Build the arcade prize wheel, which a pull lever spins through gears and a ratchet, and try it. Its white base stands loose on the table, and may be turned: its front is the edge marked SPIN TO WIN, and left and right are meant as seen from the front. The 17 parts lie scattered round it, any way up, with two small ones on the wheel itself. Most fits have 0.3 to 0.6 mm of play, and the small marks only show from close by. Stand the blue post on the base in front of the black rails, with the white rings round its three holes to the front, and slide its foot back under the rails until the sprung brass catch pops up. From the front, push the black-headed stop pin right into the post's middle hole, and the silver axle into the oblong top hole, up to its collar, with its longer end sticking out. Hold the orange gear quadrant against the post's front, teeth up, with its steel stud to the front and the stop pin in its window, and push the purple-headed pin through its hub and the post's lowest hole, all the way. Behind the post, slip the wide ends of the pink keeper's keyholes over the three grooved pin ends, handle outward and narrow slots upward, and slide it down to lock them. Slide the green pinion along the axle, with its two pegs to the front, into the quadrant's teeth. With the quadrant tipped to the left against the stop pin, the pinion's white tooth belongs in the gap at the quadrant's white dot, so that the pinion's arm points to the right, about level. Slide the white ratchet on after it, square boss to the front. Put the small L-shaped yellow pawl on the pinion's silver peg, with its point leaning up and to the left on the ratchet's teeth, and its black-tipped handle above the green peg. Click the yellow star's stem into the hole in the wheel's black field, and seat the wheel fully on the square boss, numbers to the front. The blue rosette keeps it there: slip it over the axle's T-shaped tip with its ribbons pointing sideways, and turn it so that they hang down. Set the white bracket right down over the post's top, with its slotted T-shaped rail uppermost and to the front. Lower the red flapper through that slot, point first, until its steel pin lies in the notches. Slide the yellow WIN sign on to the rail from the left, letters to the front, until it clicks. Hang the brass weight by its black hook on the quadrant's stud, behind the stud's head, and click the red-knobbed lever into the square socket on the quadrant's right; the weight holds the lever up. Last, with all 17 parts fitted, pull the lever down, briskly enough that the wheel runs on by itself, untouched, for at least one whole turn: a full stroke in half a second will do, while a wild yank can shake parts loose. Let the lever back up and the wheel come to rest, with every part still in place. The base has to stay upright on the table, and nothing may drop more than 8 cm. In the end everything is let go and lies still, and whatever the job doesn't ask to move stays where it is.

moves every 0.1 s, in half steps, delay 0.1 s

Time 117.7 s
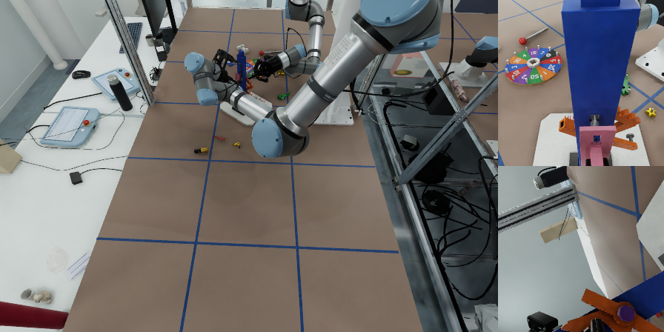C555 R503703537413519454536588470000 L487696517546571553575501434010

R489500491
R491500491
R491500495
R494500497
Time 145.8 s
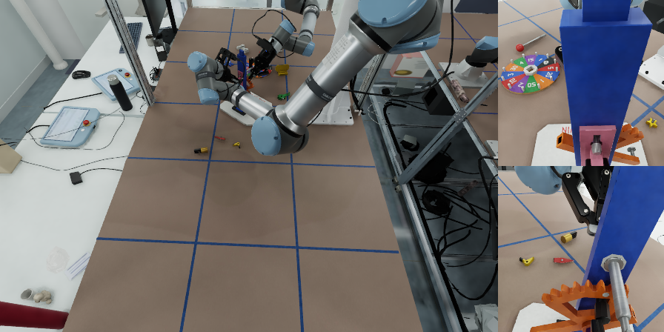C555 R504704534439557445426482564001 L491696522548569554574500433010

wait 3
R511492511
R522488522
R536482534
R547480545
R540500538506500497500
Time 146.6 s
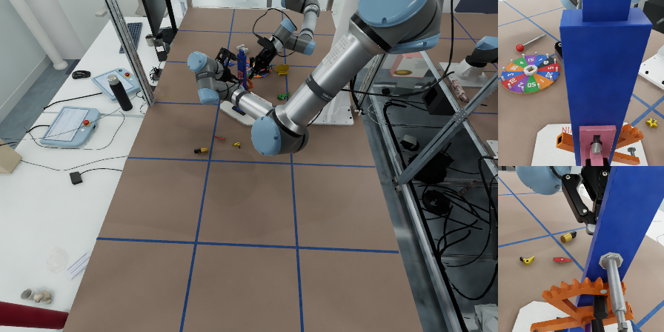C555 R505703536439556445426482564001 L491696522548569554574500433010

R531520531510502495500
R516548516515504492500
R504570504519504492500
R493570493517504492500
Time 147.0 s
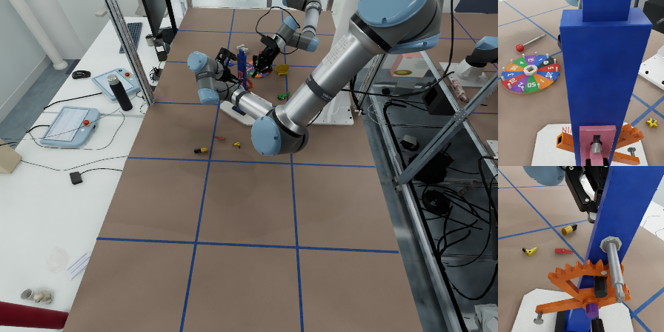C555 R509704540439559447426481564001 L491696522548569554574500433010

R484566484514504495500
R477552476510502495500
R473538471506502497500
R473524475
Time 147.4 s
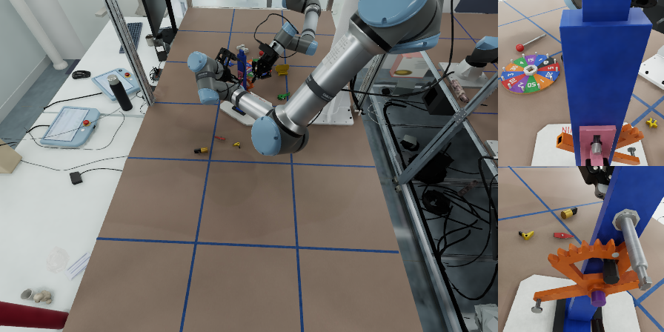C555 R507712539440564452426479564001 L491696522548569554574500433010

R478516478
R484508484
R489504487
R491502491
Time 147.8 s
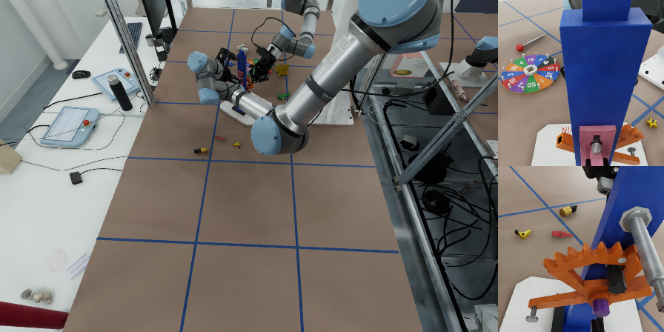C555 R504714536440565453426478564001 L491696522548569554574500433010

R493502493
R493502493
R493500493
R495500494
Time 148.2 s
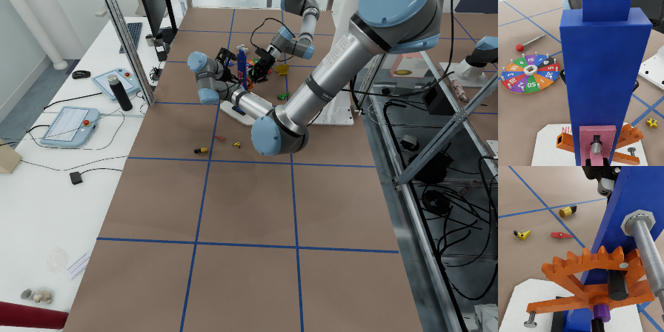C555 R503715535440565453426478564001 L491696522548569554574500433010

R498500496
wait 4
R511494509 L500502502
R522486520 L500506502
R534480533 L500508502
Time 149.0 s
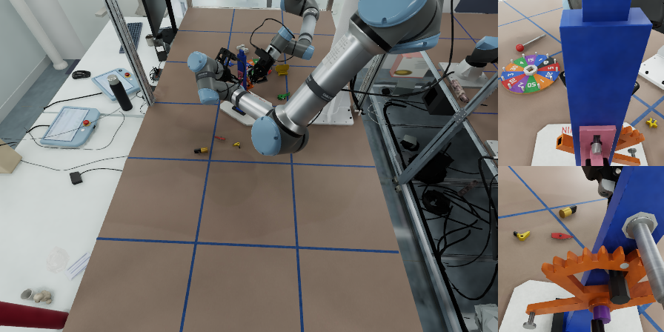C555 R503715534440565453426478564001 L491696522548569554574500433010

R542476540 L500510502
R542478538 L500510502
R538480534 L500506500
R527486525 L500508500
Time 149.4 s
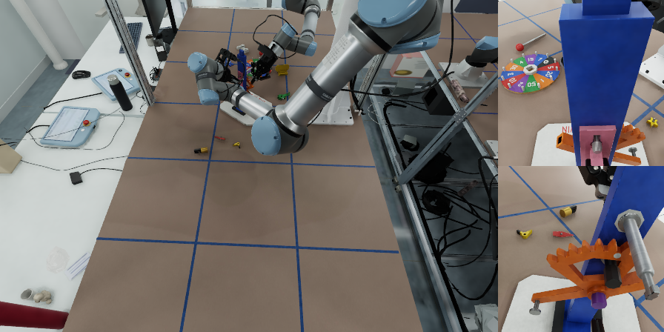C555 R507712538440565453426478564001 L491697522548569554574500433010

R518492516 L500510500
R511496509 L500514500
R507498505 L500516500
R504500502 L500512500
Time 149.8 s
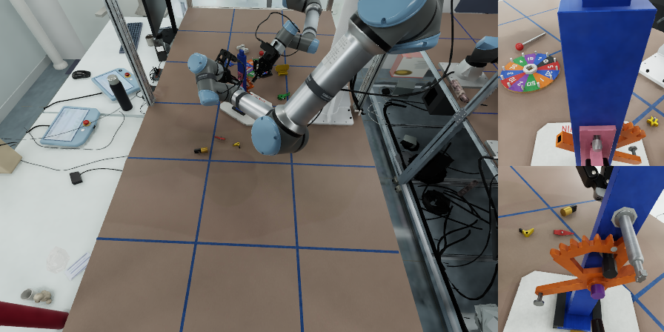C555 R509711541440565453426478564001 L491698522548569554574500433010

L500508500
L500506500
hold
hold
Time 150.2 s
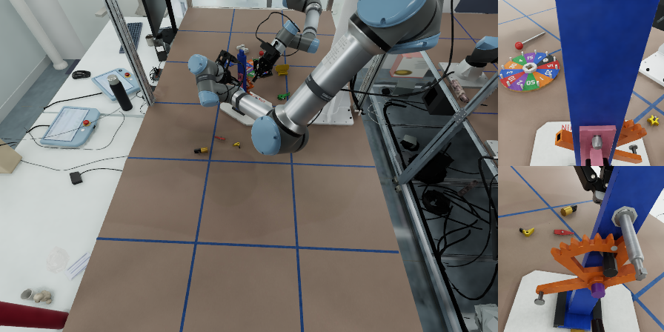C555 R510711541440565453426478564001 L491699522548569554574500433010

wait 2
L500502500500500500514
L500500500500500500511
L500500500500500500511
L500500500500500500511
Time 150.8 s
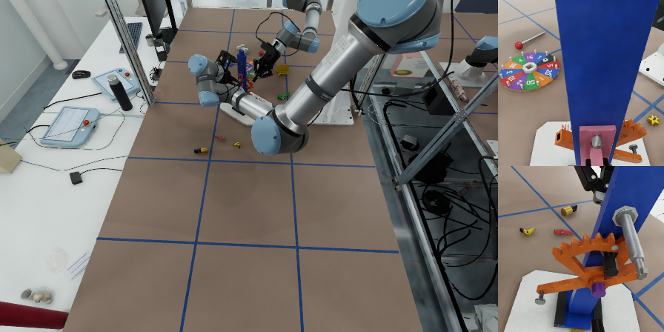C555 R510711541440565453426478564001 L491699522548569554574500433015

L491488491
L482476482
L473464471
L464454462
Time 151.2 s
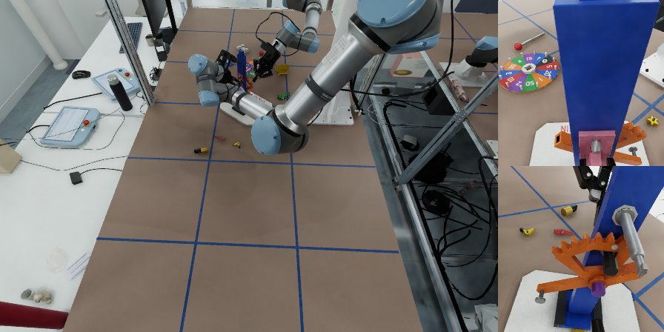C555 R510711541440565453426478564001 L491698521549569553574500433021

L466456461
L468460465
L477472472
L484482482
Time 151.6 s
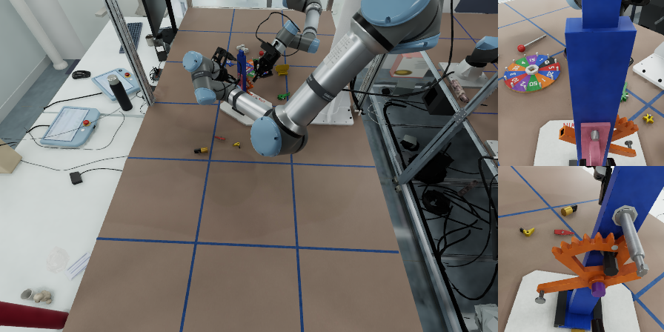C555 R510711541440565453426478564001 L487693518549569553574500433021

L491492487
L493496491
L495498492
L495500492
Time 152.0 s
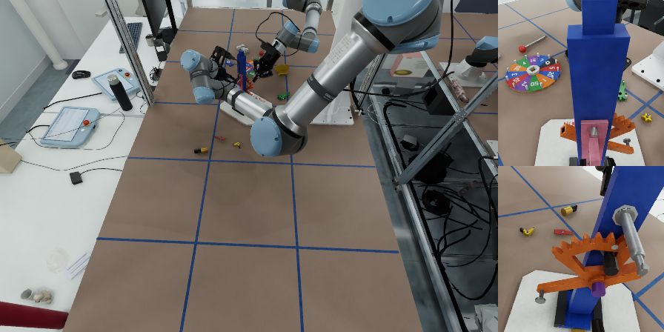C555 R510711541440565453426478564001 L486691517549569553574500433021

L495500494
L498500496
hold
hold
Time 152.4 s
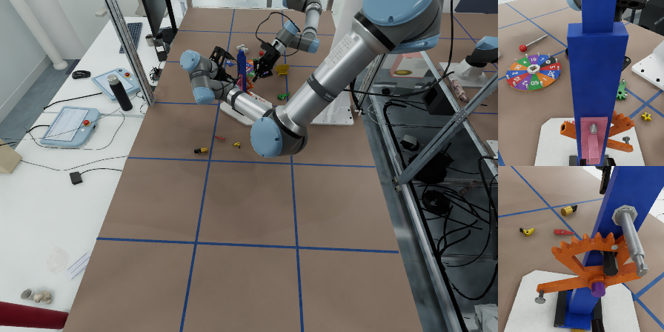C555 R510711541440565453426478564001 L485691516548569554574500433021

hold
hold
R515506505501502494539
R529514509503504486539
R558528518507508471539
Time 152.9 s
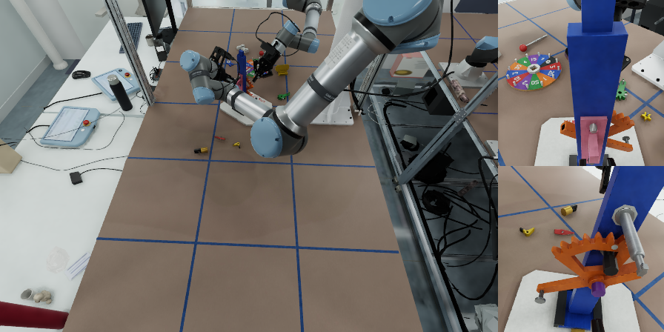C555 R510711541440565453426479564001 L485691516548569554574500433021

R587542525512512457539
R614556532516518444529
R633564538521524435513
R645570543525530431500
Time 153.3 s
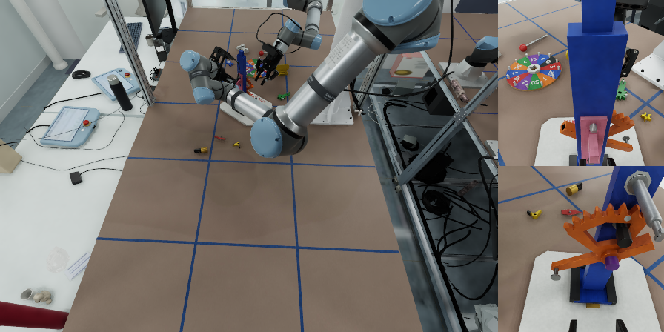C555 R519715544449576459427488567039 L485691516548569554574500433021

R651572544529534429500
R654572546533538430500
R653570544535542432500
R645564543536542440500
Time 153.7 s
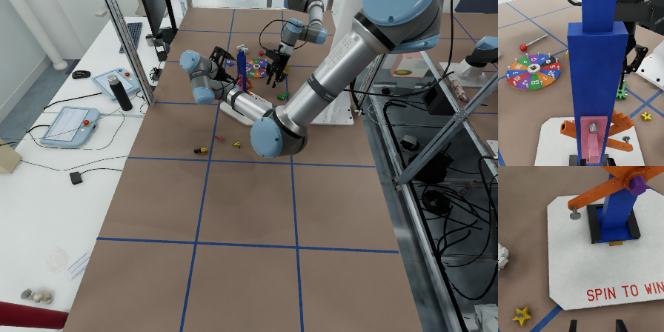C555 R536724549470592474434500576039 L485691516548569554574500433021

R635558540535542446500
R616548534532538456500
R599542528528534463500
R577532522521526472500
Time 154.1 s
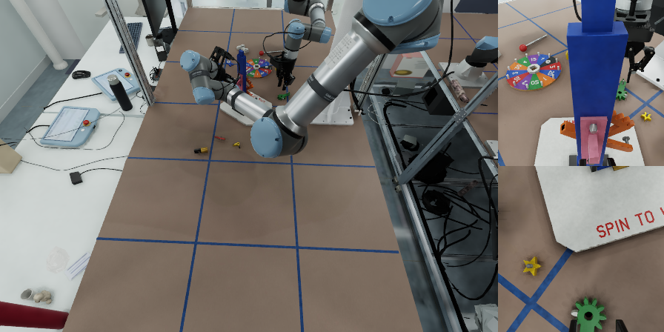C555 R552732553489599491449502586039 L486691516548569554574500433021

R558526516518520478500
R539516510511512487500
R525510505507508491500
R514506503504504496500
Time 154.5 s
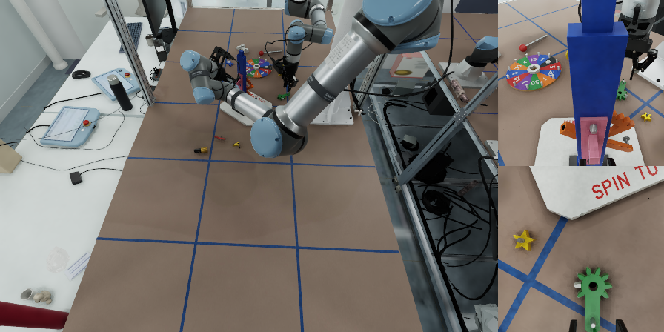C555 R559735556498600499457500590039 L486691516548569554574500433021

R508504501
R506502499
R504502500
hold
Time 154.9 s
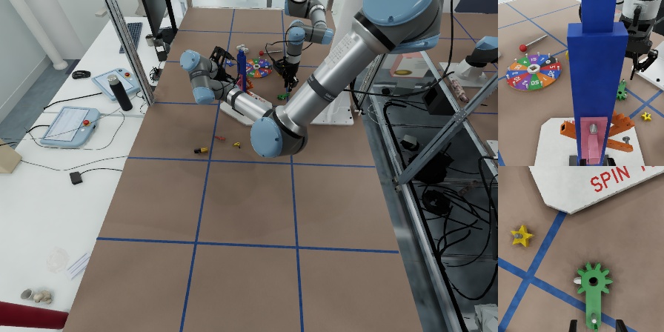C555 R560735556499600500458500591039 L486691516548569554574500433021

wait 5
R500514500
R498528500
R498538500
R498542500
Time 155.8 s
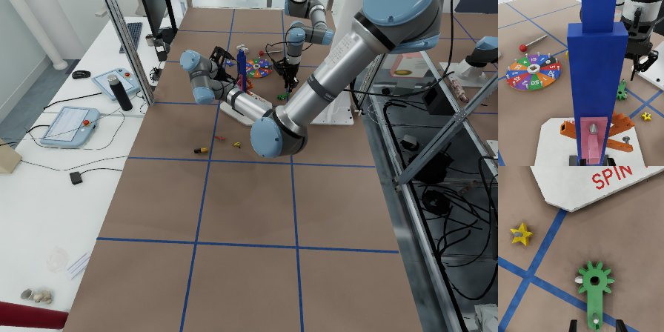C555 R561737556500600500458500591039 L486691516548569554574500433021

R500544502
R500544502
R500540502
R500536502
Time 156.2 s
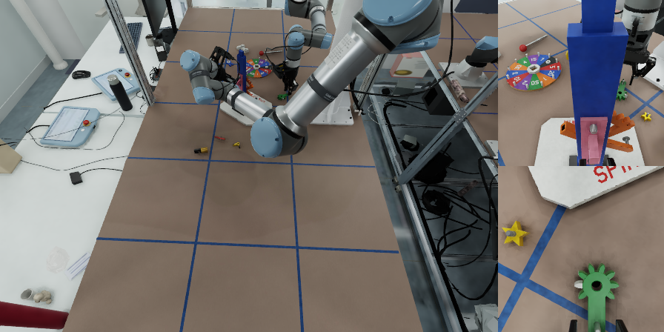C555 R561742556500600500458500591039 L486691516548569554574500433021

R498530502
R498526502
R498518502
R498512502
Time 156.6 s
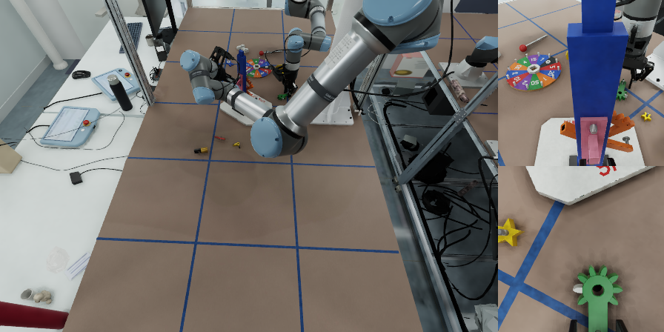C555 R561746556500600500458500591039 L486691516548569554574500433021

R500508502500500500461
R500504502500500500461
R500502502500500500461
hold
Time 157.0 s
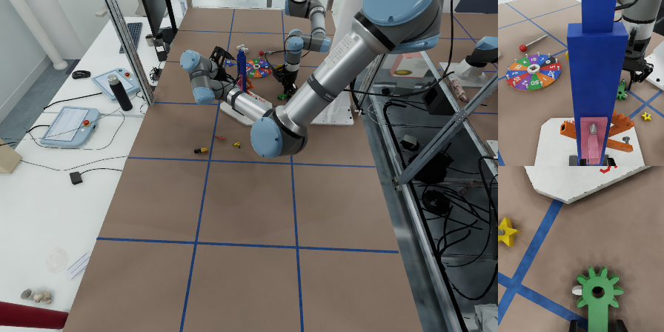C555 R561747556500600500458500591034 L486691516548569554574500433021

R500500500500500500471
R500498500502500500483
R500498500502500500483
R500480500500500500483
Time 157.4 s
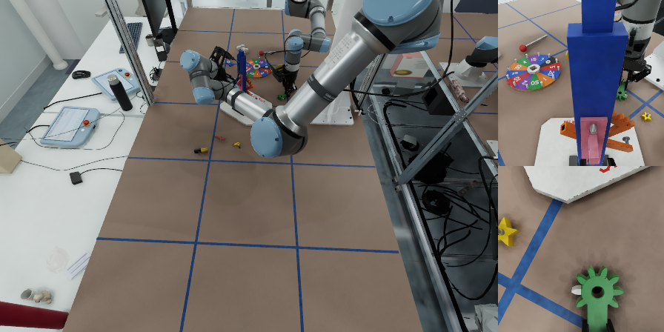C555 R561747556500600500458500591018 L486691516548569554574500433021

R500460500
R498436498498496502490
R496418496496494502490
R480414498487478509490
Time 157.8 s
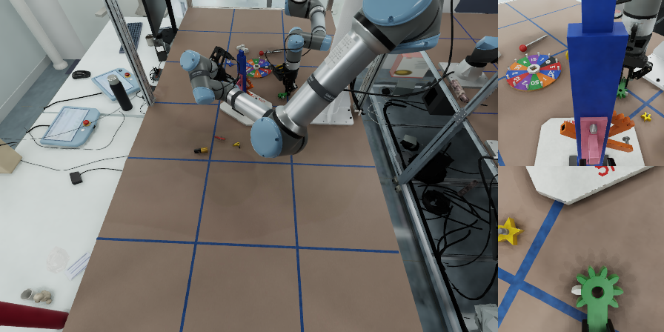C555 R561743556500600501458499591018 L486691516548569554574500433021

R468414497479462514490
R447418497467440528490
R433422497460422538490
R421424496455410551490
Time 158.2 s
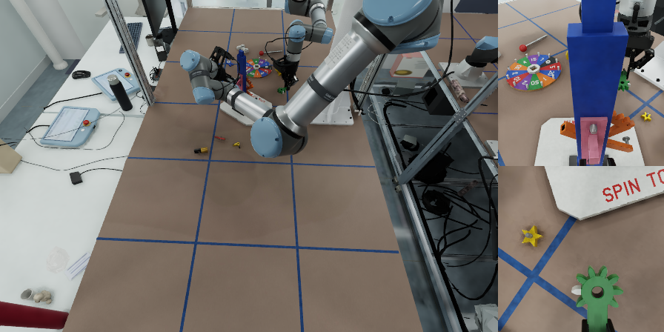C555 R558734556495600493445503584018 L486691516548569554574500433021

R413422497454404561490
R409422497457404571490
R409420497460406577490
R407418500465412584490
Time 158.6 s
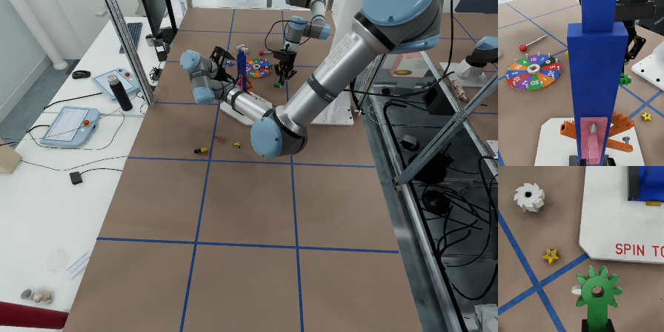C555 R548725555480593469417500556018 L486691516548569554574500433021

R407420500467416590490
R408420502472424595490
R408420502476430599490
R410420503481438605490
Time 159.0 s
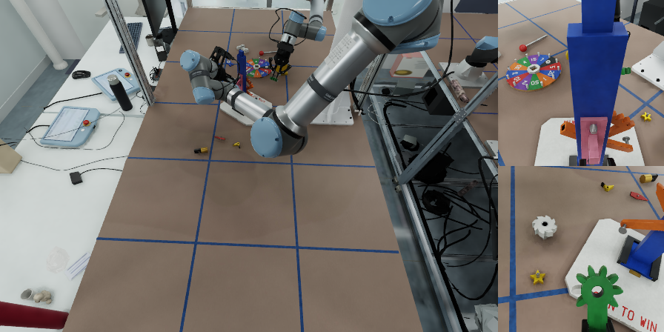C555 R537716554464577446407474525018 L486691516548569554574500433021

R410420503483446606490
R410420505485454610490
R410422505488462612490
R410420505492472613490
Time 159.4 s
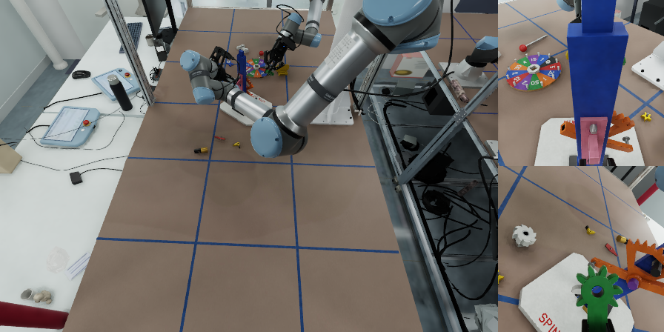C555 R527707554451553431423437507018 L486691516548569554574500433021

R410420505494478613490
R416426505495488607490
R420430506496494599490
R430440503499500585490
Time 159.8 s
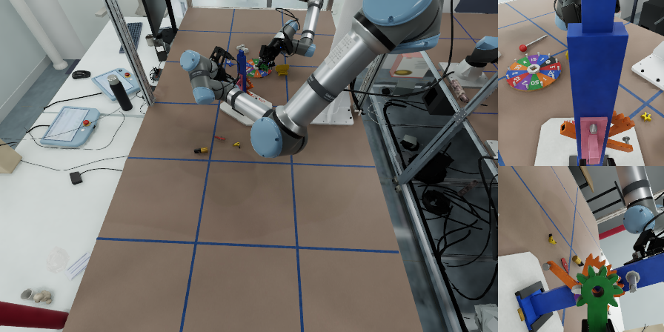C555 R516698554441525423459409503018 L486691516548569554574500433021

R438448501500504572490
R442460488499504552490
R445470478500504536490
R453480471498504522490
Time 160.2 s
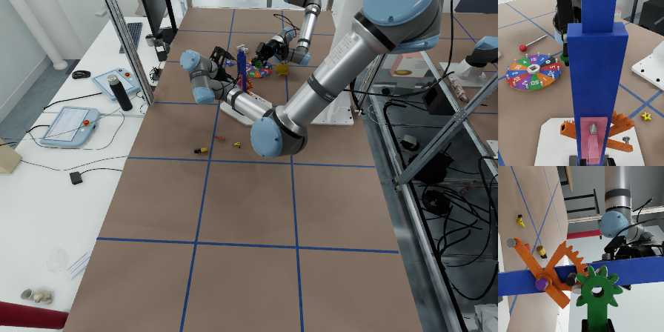C555 R508692554436505424488401503018 L486691516548569554574500433021

R458488468499502512490
R471492475499502506490
R480494484
R489496491
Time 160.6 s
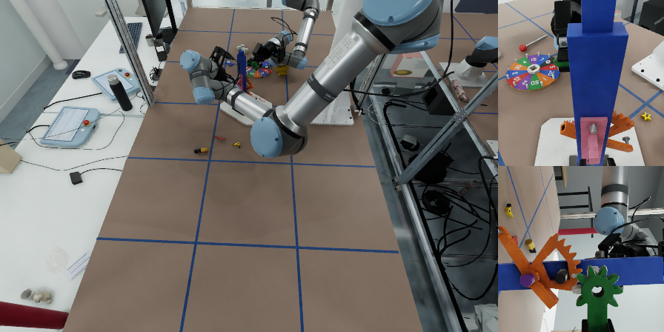C555 R504691551435501424495400503018 L486691516548569554574500433021

R494496497
R496496498
R498496500
hold
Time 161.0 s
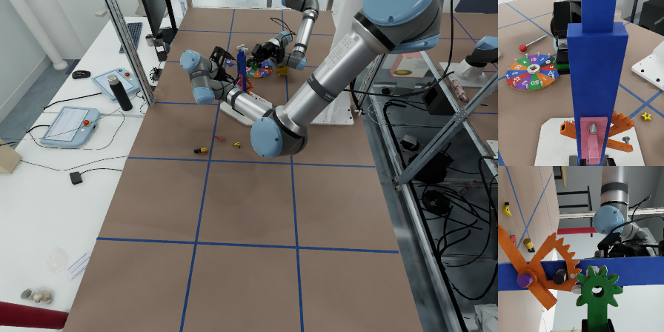C555 R503691550434500425496400503018 L486691516548569554574500433021

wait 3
R498500498502498502490
R496500496
R493500493
R491500491
R489502489
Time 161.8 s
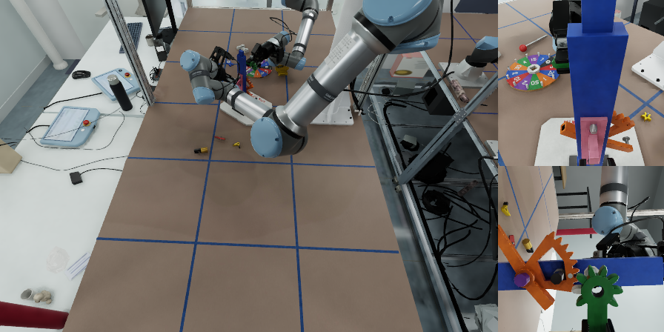C555 R502690550435500424496400503018 L486691516548569554574500433021

R489502487
R489502487
R489504487
R489504487
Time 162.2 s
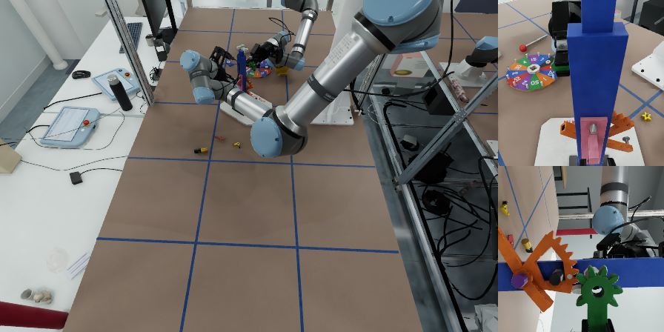C555 R501690548435500424497400503018 L486691516548569554574500433021

R489504487
R489502487
R489502487
R491502489
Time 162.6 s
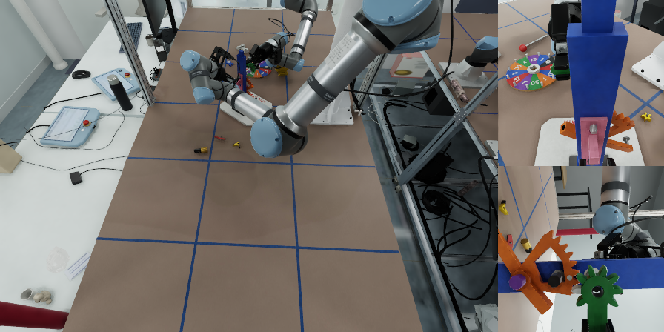C555 R500690547435500424497400503018 L486691516548569554574500433021

R491502489
R493504491
R495504494
R496504496
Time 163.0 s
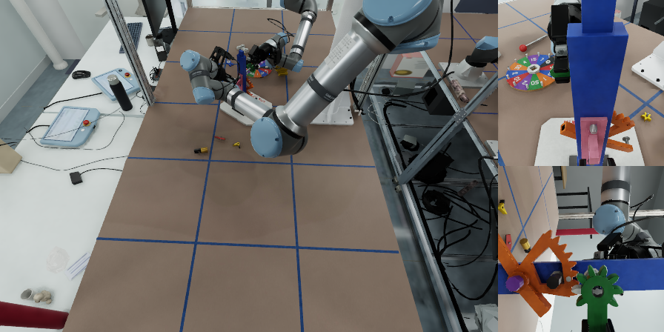C555 R499690546435500424497400503018 L486691516548569554574500433021

R498502498
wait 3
R495502492
R491502489
R486502483
R484500482
